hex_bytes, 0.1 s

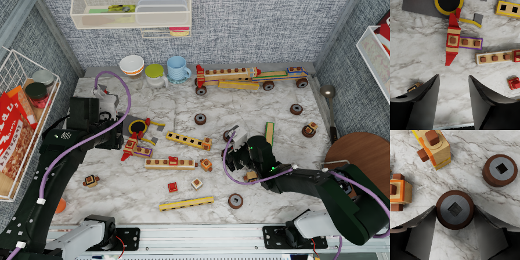R 112 820 409, -56 50 66, 76 0 65, 52. L -270 658 385, 9 77 64, 99 0 -14, 40. Camera 859, -2 84 54, 100 2 0

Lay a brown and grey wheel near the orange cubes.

7E77FC80C7F8812801DEC80080080080080080087F
